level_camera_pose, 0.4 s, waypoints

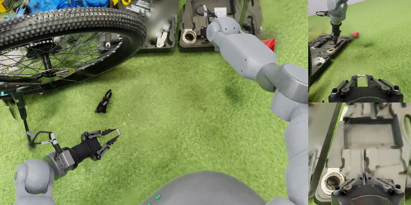R 210 1334 680, -2 88 47, 100 -1 5, 4. L -118 1189 252, 69 50 52, 48 22 -85, 19. Camera 1390, 0 96 28, 100 0 0
R552833420498588547600499505004 L471797313569550552548522415019

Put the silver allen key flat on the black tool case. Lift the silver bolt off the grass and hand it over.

R552833420497588547600500505021 L471797313569550552548522415009
